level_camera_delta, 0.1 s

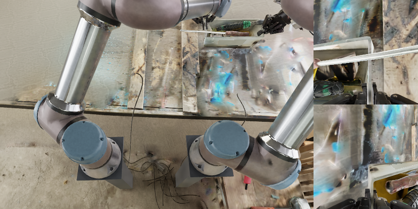R 527 737 776, -53 85 4, -84 -53 8, 5. L 256 739 822, 27 96 -4, -96 27 8, 11. Camera 840, 1 89 45, 100 -2 0

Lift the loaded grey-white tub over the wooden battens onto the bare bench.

R403489499501500500495 L402488500501500500489
